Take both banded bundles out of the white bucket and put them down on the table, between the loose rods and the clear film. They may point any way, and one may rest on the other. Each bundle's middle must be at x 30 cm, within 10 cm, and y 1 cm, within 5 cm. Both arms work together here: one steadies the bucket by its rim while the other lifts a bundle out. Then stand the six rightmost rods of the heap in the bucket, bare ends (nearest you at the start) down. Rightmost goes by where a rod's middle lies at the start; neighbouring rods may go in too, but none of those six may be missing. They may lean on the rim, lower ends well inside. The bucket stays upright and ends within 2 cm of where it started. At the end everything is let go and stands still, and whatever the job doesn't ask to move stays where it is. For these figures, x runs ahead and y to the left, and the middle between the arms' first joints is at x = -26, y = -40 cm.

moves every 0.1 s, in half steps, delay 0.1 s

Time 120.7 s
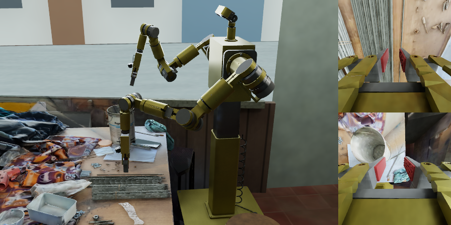C519 R444642791475597500496500600040e494620819 L451713645497600506496494600025e524629611

hold
L496506501
L494512503
L493514505
L493516505
L492520503
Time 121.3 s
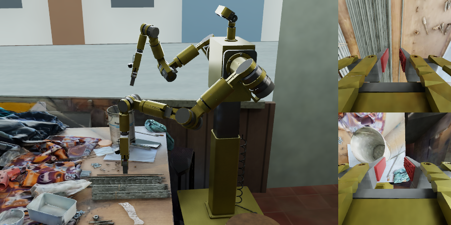C519 R444642791475597500496500600040e494620819 L450715645497600506496494600025e523629612

L490522499
L492516499
L496512499
L496512501
L495506505
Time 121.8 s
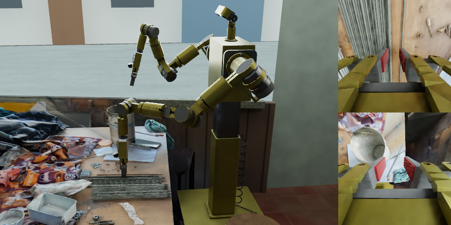C519 R444642791475597500496500600040e494620819 L448720646497600506496494600025e522628615

L495500511
L495506507
L496510501
L498506512
L499502524
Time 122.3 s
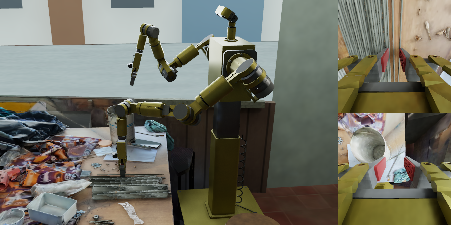C519 R444642791475597500496500600040e494620819 L446721647497600506496494600025e521626618

L500500516
L499492504e497492490
L502486502e496492485
L498488488498502502500
L493494475496500501500
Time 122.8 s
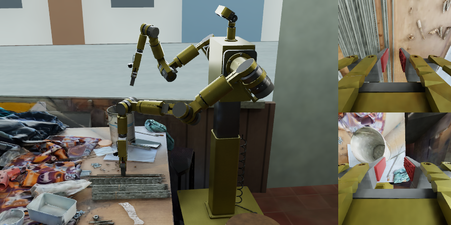C519 R444642791475597500496500600040e494620819 L446720651496600506496494600025e520625619

L497498479
L499508492
L502518496
L505510511
L505502521
